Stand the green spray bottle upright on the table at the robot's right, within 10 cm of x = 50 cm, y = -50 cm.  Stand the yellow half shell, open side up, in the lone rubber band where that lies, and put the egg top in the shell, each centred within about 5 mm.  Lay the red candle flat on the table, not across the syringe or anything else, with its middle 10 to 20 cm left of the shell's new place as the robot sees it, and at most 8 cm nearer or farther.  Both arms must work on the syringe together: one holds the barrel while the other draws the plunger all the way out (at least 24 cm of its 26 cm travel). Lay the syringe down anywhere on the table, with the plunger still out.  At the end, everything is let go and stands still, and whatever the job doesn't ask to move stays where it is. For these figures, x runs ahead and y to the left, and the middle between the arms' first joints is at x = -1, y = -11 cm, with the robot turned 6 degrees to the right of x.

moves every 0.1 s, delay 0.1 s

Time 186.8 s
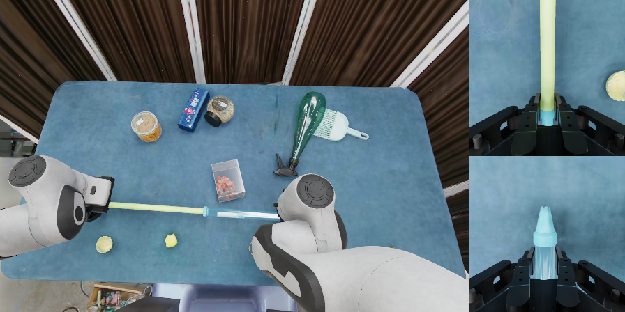C569 R540705280500600500495500400025e551554208 L403706288500600500494500400017e423554219

L499497500
L500498499
L500498499
hold
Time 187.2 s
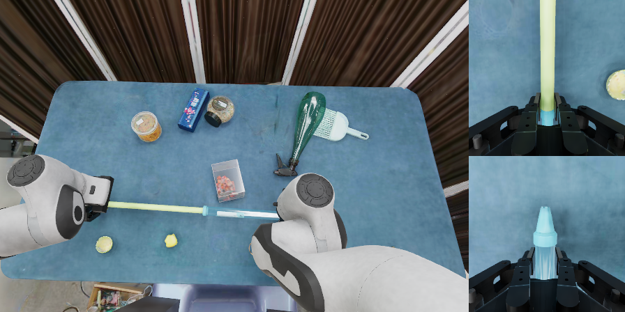C569 R539705280500600500495500400025e551554209 L403705288500600500495500400017e423554219

hold
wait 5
R501506499 L500507499
R501512500 L500513499
R500515500 L500516500
